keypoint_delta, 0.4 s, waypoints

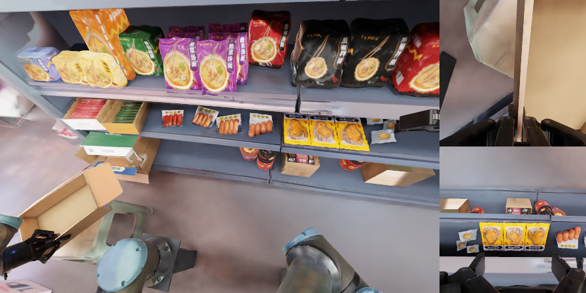R 408 343 231, 8 89 46, -99 0 17, 88. L -694 738 63, 37 79 49, -62 -18 77, 7. Camera 761, -7 85 53, 100 9 0

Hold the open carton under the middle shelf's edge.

L567463517477484526475483543
